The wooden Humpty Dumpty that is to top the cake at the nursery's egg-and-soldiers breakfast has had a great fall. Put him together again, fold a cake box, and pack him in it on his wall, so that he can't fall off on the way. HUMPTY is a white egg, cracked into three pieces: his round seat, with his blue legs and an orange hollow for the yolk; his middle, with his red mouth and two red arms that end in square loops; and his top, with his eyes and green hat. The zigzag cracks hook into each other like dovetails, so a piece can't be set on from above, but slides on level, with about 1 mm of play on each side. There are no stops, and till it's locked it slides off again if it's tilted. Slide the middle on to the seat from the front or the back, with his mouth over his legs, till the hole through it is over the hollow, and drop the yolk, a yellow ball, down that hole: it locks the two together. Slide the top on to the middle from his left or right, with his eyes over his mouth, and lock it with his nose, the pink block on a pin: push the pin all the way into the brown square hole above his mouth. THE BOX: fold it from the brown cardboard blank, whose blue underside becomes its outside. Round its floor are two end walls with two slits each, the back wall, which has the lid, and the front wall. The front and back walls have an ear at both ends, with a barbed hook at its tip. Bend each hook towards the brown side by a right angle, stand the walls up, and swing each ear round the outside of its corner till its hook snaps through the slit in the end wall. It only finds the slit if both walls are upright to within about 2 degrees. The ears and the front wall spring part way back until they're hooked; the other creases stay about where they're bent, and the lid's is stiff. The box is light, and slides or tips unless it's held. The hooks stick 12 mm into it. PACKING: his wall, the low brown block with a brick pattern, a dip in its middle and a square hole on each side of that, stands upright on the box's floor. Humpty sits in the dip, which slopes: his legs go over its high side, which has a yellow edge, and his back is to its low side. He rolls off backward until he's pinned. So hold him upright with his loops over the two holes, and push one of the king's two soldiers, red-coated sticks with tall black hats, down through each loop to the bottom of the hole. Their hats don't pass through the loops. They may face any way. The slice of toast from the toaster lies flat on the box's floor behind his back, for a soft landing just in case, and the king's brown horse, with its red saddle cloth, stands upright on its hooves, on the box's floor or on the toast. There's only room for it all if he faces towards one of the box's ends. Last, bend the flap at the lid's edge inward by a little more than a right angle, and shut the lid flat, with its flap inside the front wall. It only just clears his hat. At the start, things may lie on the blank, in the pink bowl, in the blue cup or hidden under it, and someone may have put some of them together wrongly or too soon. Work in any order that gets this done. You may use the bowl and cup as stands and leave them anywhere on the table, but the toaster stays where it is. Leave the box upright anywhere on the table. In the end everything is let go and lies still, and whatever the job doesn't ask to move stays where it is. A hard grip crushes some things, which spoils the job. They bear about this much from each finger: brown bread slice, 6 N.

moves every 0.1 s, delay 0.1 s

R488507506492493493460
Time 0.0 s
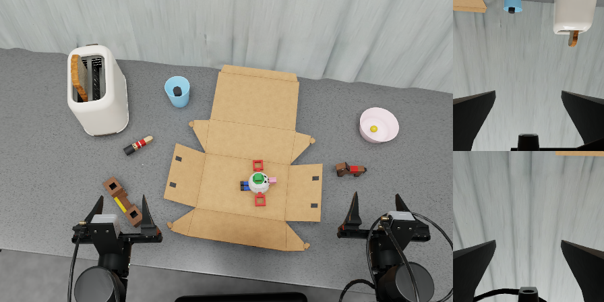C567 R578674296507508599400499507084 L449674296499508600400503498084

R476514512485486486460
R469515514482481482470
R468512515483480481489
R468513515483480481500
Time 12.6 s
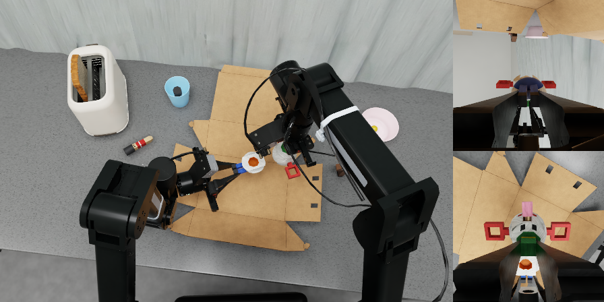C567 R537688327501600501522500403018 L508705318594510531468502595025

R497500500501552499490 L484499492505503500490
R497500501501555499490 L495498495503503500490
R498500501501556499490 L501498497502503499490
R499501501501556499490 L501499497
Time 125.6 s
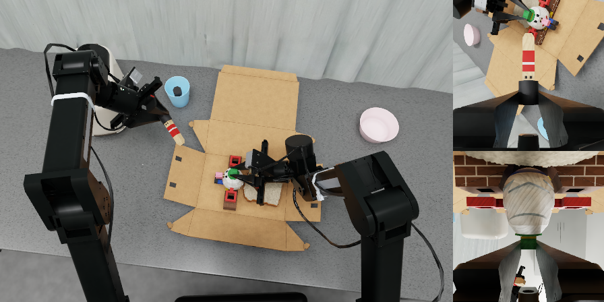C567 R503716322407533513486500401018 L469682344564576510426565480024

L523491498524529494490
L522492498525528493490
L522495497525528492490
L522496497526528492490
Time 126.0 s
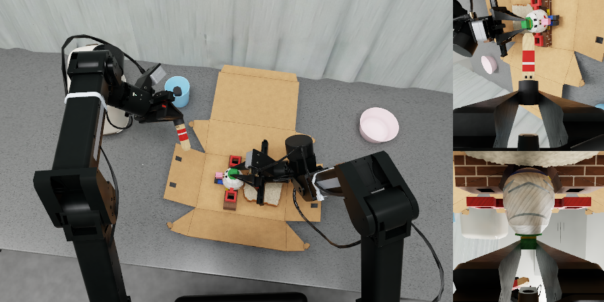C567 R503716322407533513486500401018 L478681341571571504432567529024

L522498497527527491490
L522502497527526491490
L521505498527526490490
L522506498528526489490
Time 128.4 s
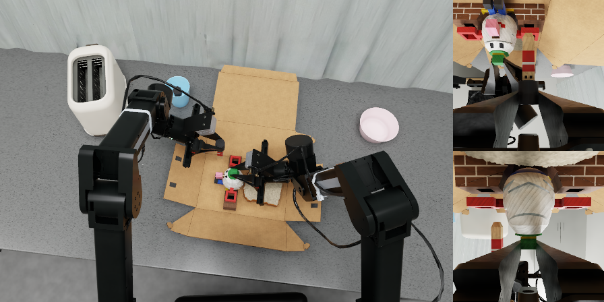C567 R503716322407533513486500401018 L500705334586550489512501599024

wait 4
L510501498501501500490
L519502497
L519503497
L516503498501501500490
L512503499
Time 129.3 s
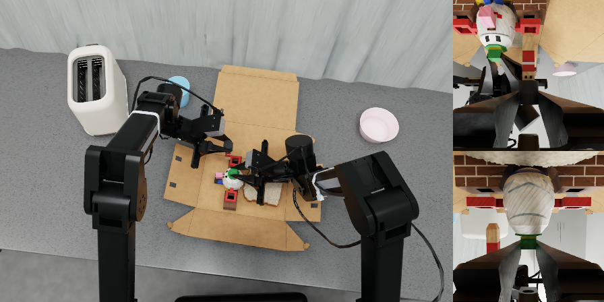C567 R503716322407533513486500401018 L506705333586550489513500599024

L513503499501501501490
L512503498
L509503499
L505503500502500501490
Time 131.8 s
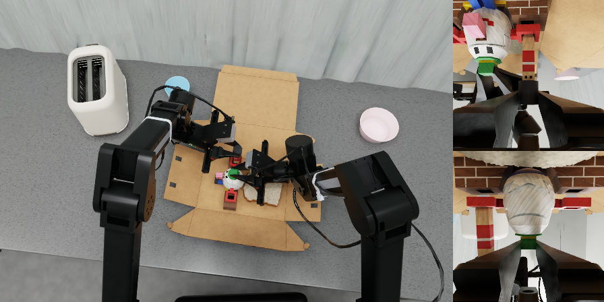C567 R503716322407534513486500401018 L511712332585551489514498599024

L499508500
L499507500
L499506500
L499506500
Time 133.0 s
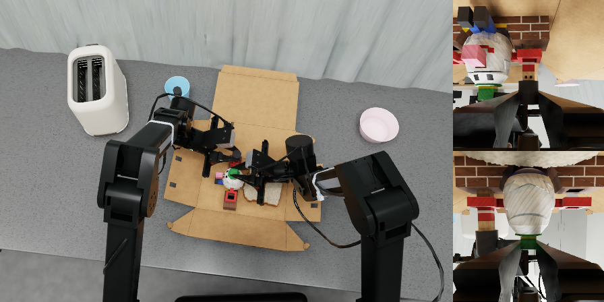C567 R503716322407534513486500401018 L511720332585551489514499599024

L499505501
L499507501
L499506500
L499503500
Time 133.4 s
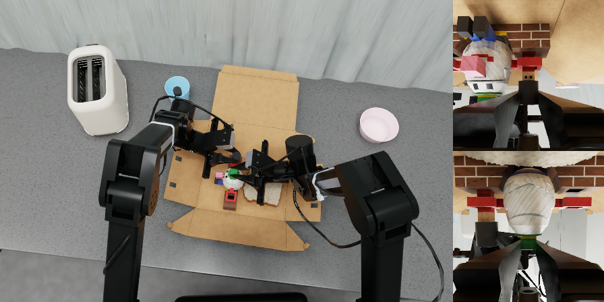C567 R503716322407534513486500401018 L511722332585551489514499599024

L499503500
L499502500
L499502500
L499502500
L499502500
L499502500
L499502500
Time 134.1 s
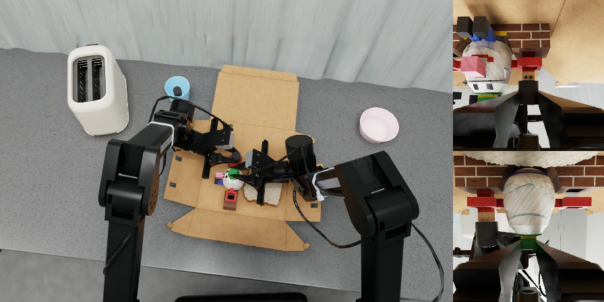C567 R503716322407534513486500401018 L511722332586550489514499599024

L499502500
L499502500
L499502500
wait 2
L500502500500501501514
L500501500500501501512
L500501500499500501509
L502493499
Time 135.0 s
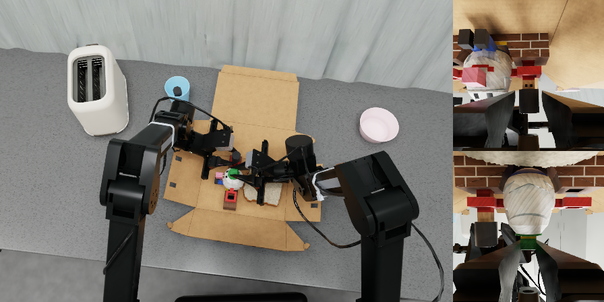C567 R503716322407534513486500401018 L510725332584553489515498599034

L503493500
L503493500
L483480505500498498500
L463468509500496498500
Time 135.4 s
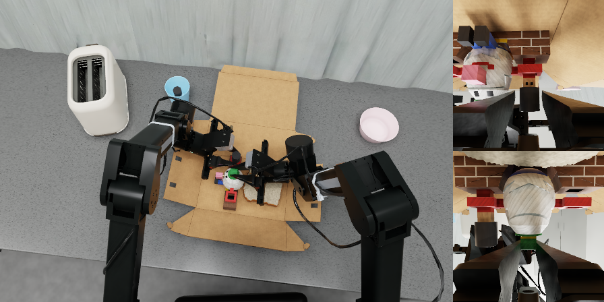C567 R503716322407534513486500401018 L509722332585552488514500599034

L463456516502484497512
L476453518503473496512
L489455523504468495506
L489460529505465495500
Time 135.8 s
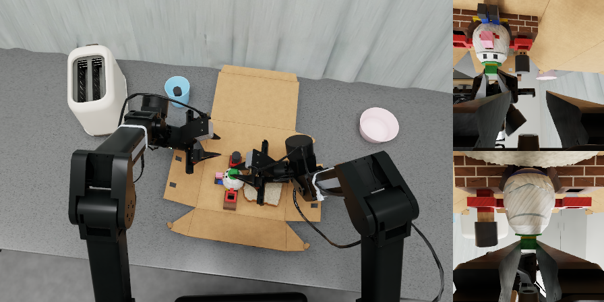C567 R503716322407534513486500401018 L499707336587549509492497600045

L485471531503462496500
L485475532503462496500
L485480531504462495500
L484484530505462495500
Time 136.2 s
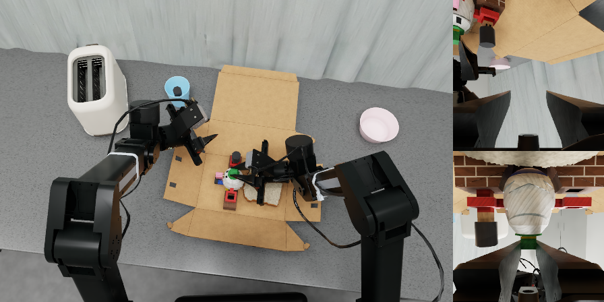C567 R503716322407534513486500401018 L494697347573544552445495583045

L483489530505461495500
L482490529506461495500
L481494528506461495500
L480497527506462495500
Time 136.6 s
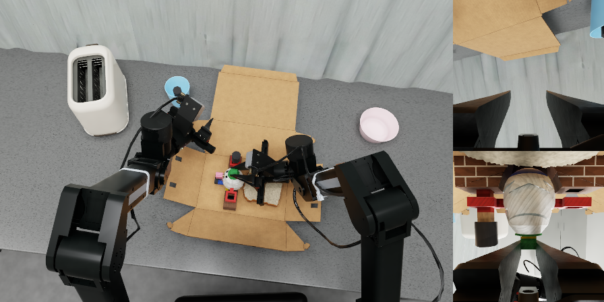C567 R503716322407534513486500401018 L489695356544539581413494549045

L479506526506461494500
L478512525506461494500
L478518524507461495500
L477522523507461495500
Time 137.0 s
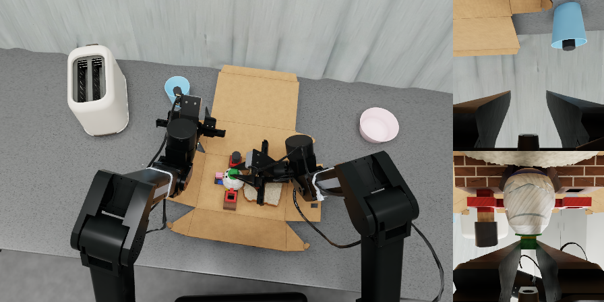C567 R503716322407534513486500401018 L483702366504534594400497506045

L479526519506465495500
L480525515506469495500
L484519510505476496500
L487514507504482497500
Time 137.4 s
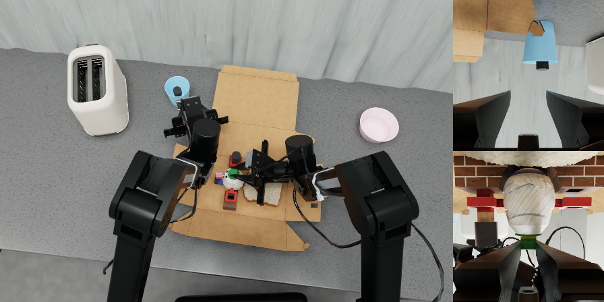C567 R503716322407534513486500401018 L477713372471530591405501469045

L491506503503489499500
L494501500502494500500
L496499500502497500500
L496499500
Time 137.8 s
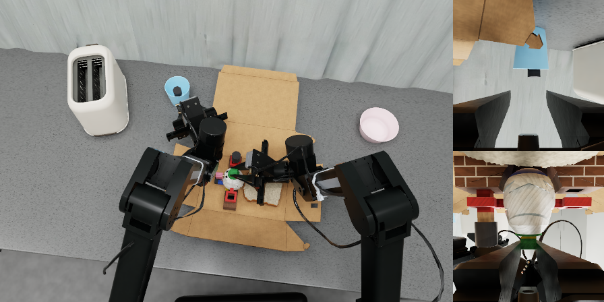C567 R503716322407534513486500401018 L475715373465529589407502463045

L496499500
L496498500
L497499500
L498499500
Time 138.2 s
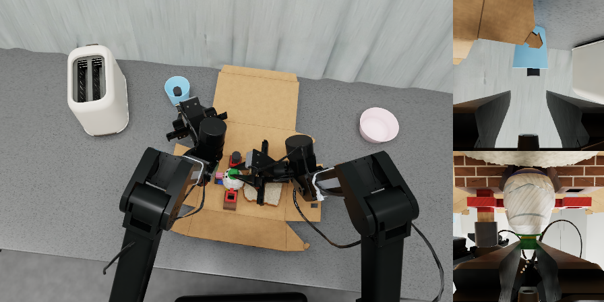C567 R503716322407534513486500401018 L475715373464528589408503461045

hold
hold
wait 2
L493504513
L487507525
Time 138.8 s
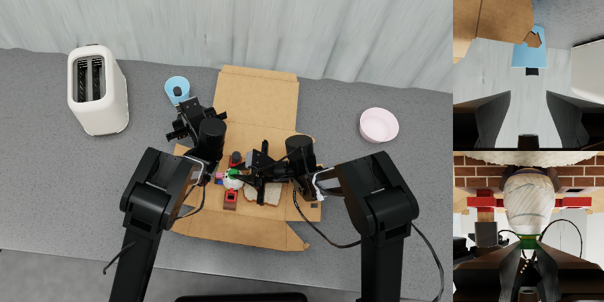C567 R503716322407534513486500401018 L474714375463527589408504461045

L487508523
L491508520
L496508519
L495508517
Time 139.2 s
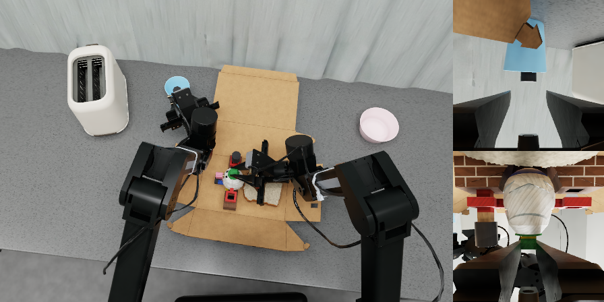C567 R503716322407534513486500401018 L469717384462527589409505460045

L494508513
L496506511
L499505506
L500504505
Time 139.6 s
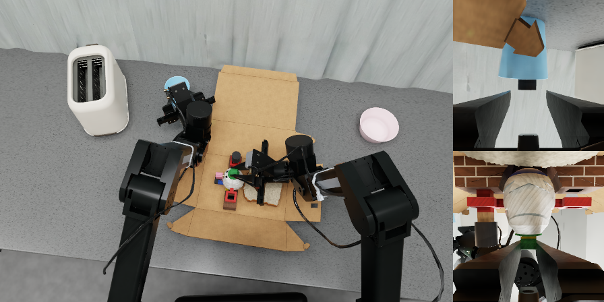C567 R503716322407534513486500401018 L466718388462527588409505459045

L500504506
L499505507
L498505507
L499505507
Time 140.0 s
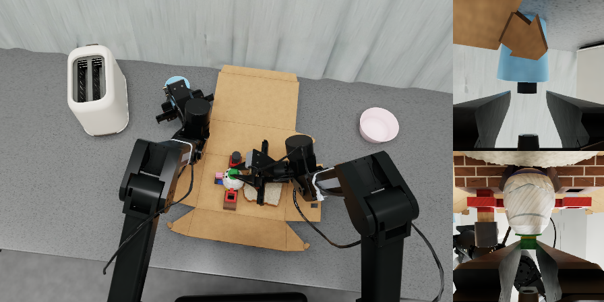C567 R503716322407534513486500401018 L465719390462527588409505460045

L500504505
L501504502498501501460
L502503501498501501460
L502503500499501501469
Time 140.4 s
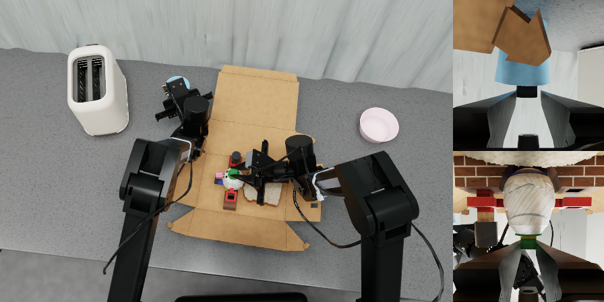C567 R503716322407534513486500401018 L465719392462528588409504460024

L502503500499501501477
L502503500499501500477
L501503500499501500477
L501502499
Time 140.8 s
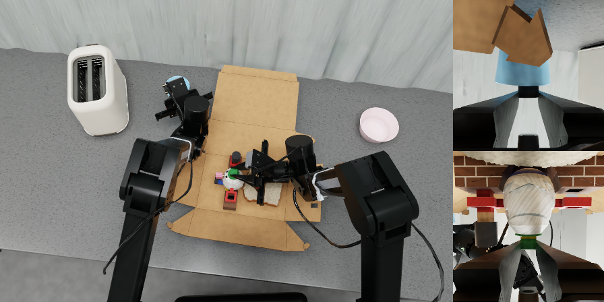C567 R503716322407534513486500401018 L465719392462528588409504460024

L501503499
L501502499
L501502499
L501502499
L501502500
hold
L501502499
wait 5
L500486500
L500470500
L499458500
L497447503504497500490
L497446503505497500490
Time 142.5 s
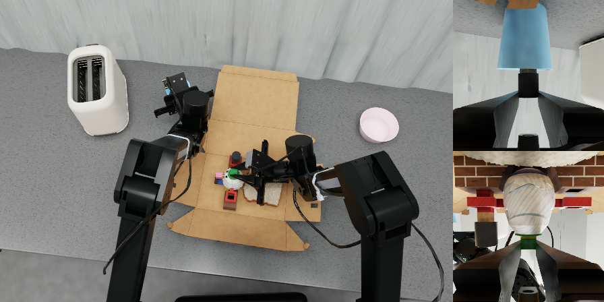C567 R503716322407534513486500401018 L466711391465532588407502462024

L496448502504497500490
L497448496504500500490
L499449490504502500490
L506456474502510501490
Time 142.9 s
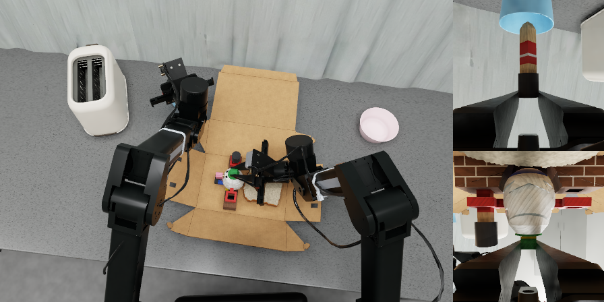C567 R503716322407534513486500401018 L467696388467532589406502465024

L512464459501517501490
L517469452501522501490
L519469452502523501490
L519475451502523501490
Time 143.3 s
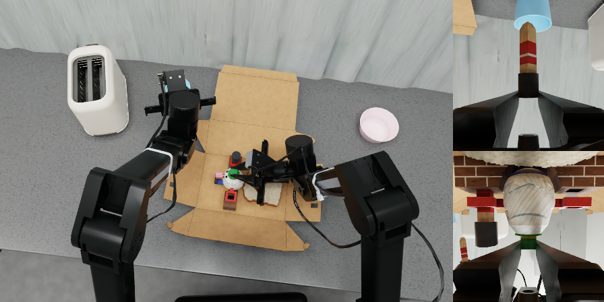C567 R503716322407534513486500401018 L474690369492539592400499492024

L519480450502523501490
L519486451502523501490
L519488451502524501490
L519491451502524501490
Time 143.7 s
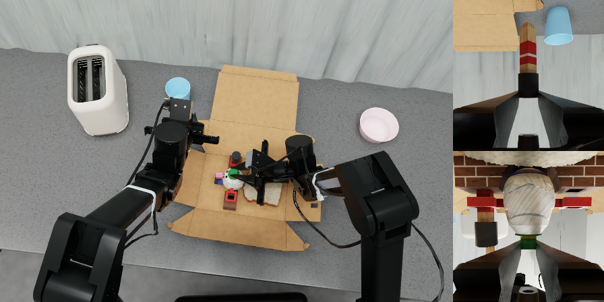C567 R503716322407534513486500401018 L483690346522544587403499524024

L519494451502524501490
L518500452502523501490
L518504452502523501490
L518508454502522501490
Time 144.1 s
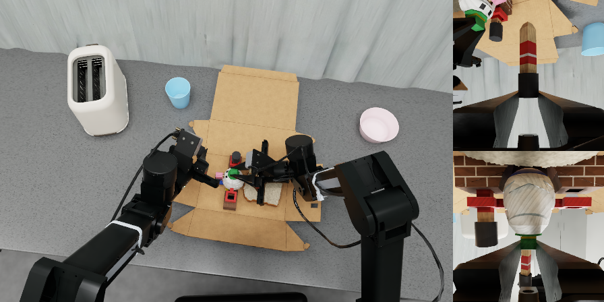C567 R503716322407534513486500401018 L490694327545548575414501551024

L518511455502522501490
L515511464503518500490
L513509472504515500490
L510502484505511499490
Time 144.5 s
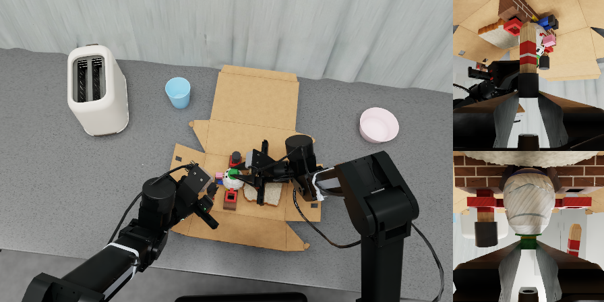C567 R503716322407534513486500401018 L497704305564553555433505574024

L508498490506508499490
L504493500506503499490
L502490506506500499490
L500488509507499499490
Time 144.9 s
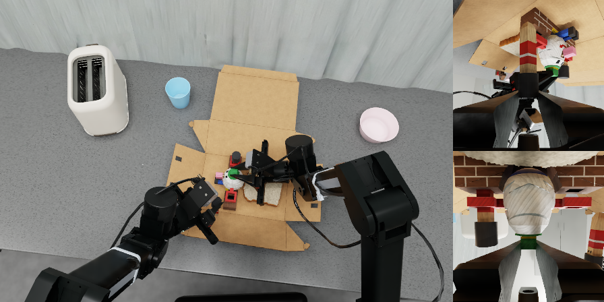C567 R503716322407534513486500401018 L499707300569553550439505579024

L500488509507499499490
L500489509506499499490
L500488510506499499490
L500491508505499499490
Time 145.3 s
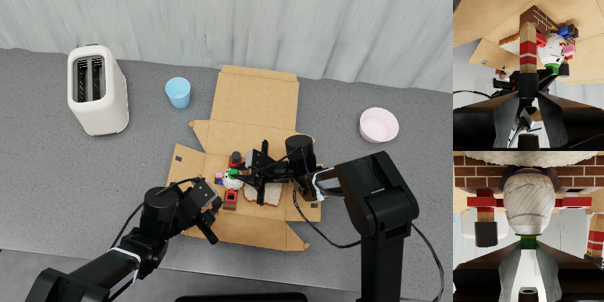C567 R503716322407534513486500401018 L499705301569551551439503579024

L500494505503499500490
L499497503
hold
hold
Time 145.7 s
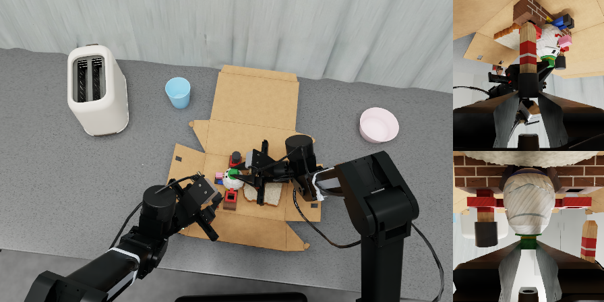C567 R503716322407534513486500401018 L499704302569550553438501579024

hold
L509500506502500499490
L516499511503500498490
L515497511504500498490
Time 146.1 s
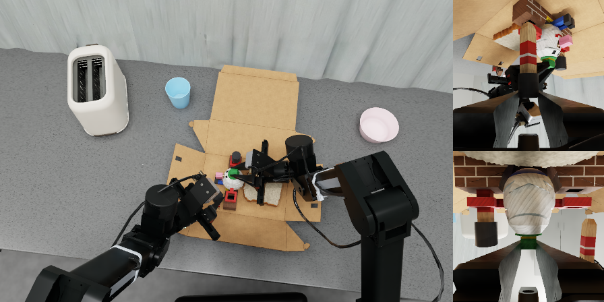C567 R503716322407534513486500401018 L501704303569550553439500579024

L512496510503499498490
L511498509503499498490
L510499508502500498490
L509498507502500498490
